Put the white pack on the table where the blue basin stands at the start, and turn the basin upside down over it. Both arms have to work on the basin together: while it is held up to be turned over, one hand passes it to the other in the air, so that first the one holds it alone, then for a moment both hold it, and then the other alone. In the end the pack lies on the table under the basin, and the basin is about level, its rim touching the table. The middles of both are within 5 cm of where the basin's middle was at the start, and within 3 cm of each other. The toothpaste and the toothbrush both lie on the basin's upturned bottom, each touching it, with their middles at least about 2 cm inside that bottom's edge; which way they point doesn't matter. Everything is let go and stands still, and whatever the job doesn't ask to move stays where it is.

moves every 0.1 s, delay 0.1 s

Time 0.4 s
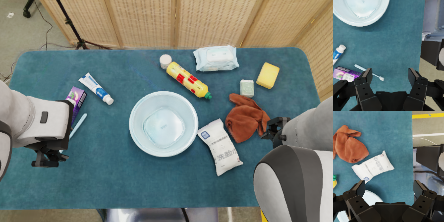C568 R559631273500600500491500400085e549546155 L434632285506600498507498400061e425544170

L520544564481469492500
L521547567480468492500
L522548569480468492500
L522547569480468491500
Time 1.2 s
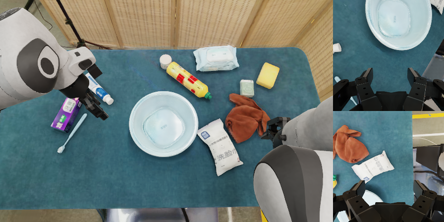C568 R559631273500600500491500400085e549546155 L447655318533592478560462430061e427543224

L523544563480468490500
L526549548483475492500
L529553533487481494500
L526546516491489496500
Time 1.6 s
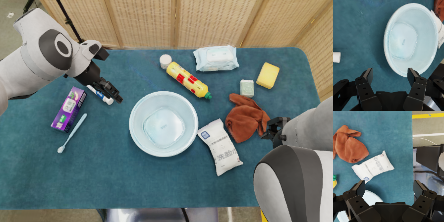C568 R559631273500600500491500400085e549546155 L453667331546586476572449453061e427550242

L524537507495494498500
L516522505498497499500
L510510505
L505503506
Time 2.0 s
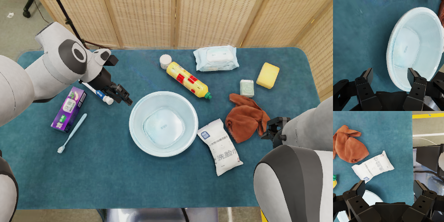C568 R559631273500600500491500400085e549546155 L458677332549583473573444460061e427556250

L503501506
L503501505
L503502504
L502503502
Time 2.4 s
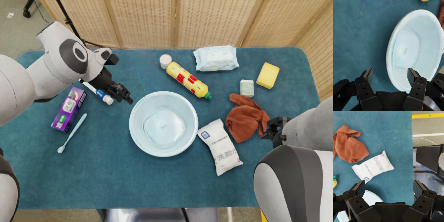C568 R559631273500600500491500400085e549546155 L459677333550583474573444461061e427557250

L502503501
L501503501
L501501500
hold
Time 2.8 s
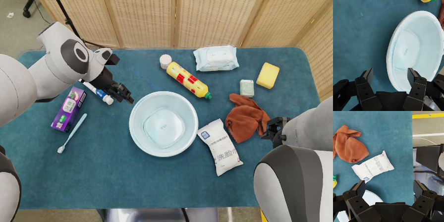C568 R559631273500600500491500400085e549546155 L459678333550583474573444462061e428557251

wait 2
L507508495
L515517491
L524531485
L529542480
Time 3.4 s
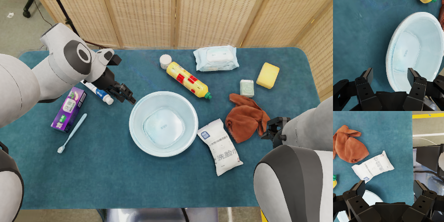C568 R559631273500600500491500400085e549546155 L462680333550583475573444461061e428558252

L525542480
L519537482
L509523488
L501511492
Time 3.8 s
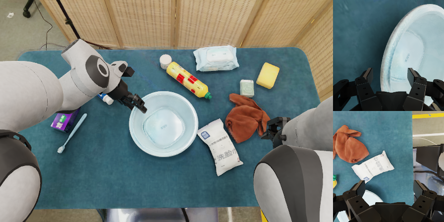C568 R559631273500600500491500400085e549546155 L471693329550583474574444463061e431561255

L497502495
L496498496
L496498496
L496498496
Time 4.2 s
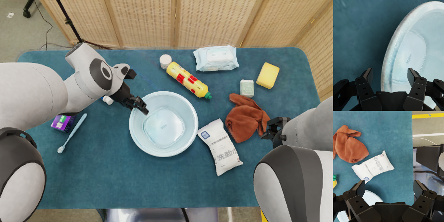C568 R559631273500600500491500400085e549546155 L471694329550583474574444463061e432562256

L496498495
L496498495
L496497496
L497497497
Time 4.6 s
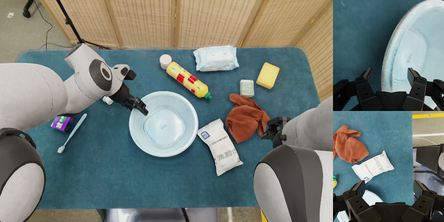C568 R559631273500600500491500400085e549546155 L471694328550583474573444462061e431562256

L498497498
hold
hold
hold
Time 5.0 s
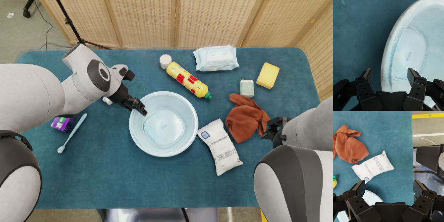C568 R559631273500600500491500400085e549546155 L470693327550583474573444461061e431561255

hold
L501502501
L501502501
L501501501
L501502501
L501502501
L501501501
L501502501499500500460
L501501501499500500460
L501501501499500500460
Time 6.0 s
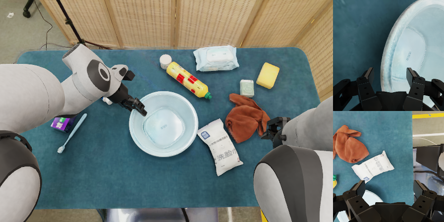C568 R559631273500600500491500400085e549546155 L470693327550583474573444461049e431561255

L501501501499500500460
L501501501499500500460
L501501501500500500469
L501500502500500500477
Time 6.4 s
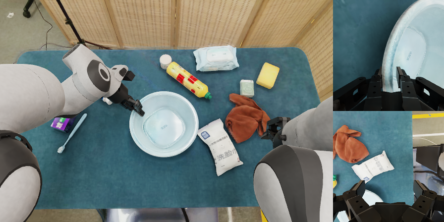C568 R559631273500600500491500400085e549546155 L470693327550583474573444462019e431561255

L501500502500500500485
L501499502500500500489
L501499502500500500489
L501498502500500500489
